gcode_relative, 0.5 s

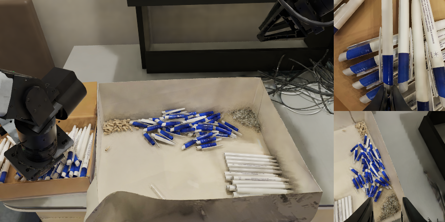R 444 -220 244, 31 65 -69, 92 -38 6, 29. L 341 232 27, 27 30 -91, 75 -66 1, 6. Camera -34 -11 492, 74 -3 -67, -7 -100 -3

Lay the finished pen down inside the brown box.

T1 G91 G1 X-0.2 Y0.6 Z-1.9 A0.3 B0.6 C0.0 S29.5
T2 G91 G1 X0.2 Y0.0 Z-1.0 A0.2 B0.0 C-0.1 S0.9
